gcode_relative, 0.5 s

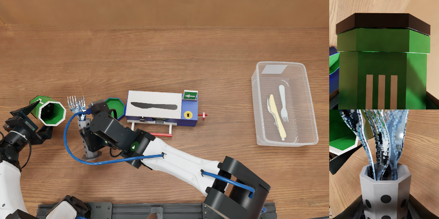R 244 211 171, 29 78 -55, 52 -61 -59, 37. L 302 351 177, 85 -32 -41, 52 40 76, 72. Camera 53 -32 861, 35 1 -94, -1 -100 -1

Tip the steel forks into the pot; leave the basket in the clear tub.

T1 G91 G1 X-39.9 Y-19.5 Z14.0 A1.9 B11.7 C5.0 S0.0
T2 G91 G1 X11.4 Y-47.0 Z-21.1 A-1.2 B-1.1 C-11.7 S31.5
